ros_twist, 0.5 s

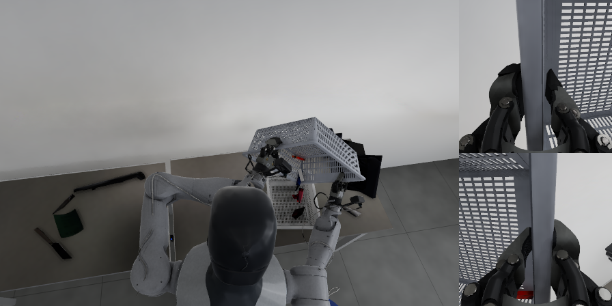R 512 -496 323, 81 -21 54, 25 -72 -65, 13. L 495 -148 575, 82 -46 33, -9 -68 -73, 15. Camera -101 22 1428, 53 2 -85, 7 -100 2

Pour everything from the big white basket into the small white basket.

right_twist: {linear: {x: -0.055, y: 0.007, z: 0.029}, angular: {x: -0.03, y: -0.29, z: -0.04}}
right_gripper: {position: 0.000}
left_twist: {linear: {x: -0.111, y: 0.017, z: 0.009}, angular: {x: -0.03, y: -0.29, z: -0.04}}
left_gripper: {position: 0.000}
